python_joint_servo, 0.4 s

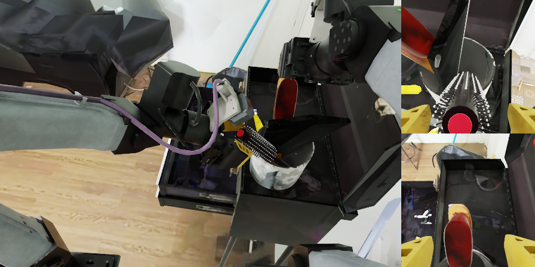R joints 5 68 67 -43 7 6, 337 -223 268, 73 -7 -68, -9 -100 0, 58. L joints -43 86 44 10 34 17, 234 -111 164, 14 -89 -44, -98 -17 2, 62. Camera -81 -46 571, 62 4 -78, 6 -100 0
right.servo_j([0.084, 1.178, 1.169, -0.750, 0.127, 0.111])
right.gripper.move(0.058)
left.servo_j([-0.749, 1.497, 0.773, 0.168, 0.587, 0.302])
left.gripper.move(0.062)

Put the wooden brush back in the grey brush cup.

left.servo_j([-0.568, 1.233, 0.726, -0.135, 0.755, 0.439])
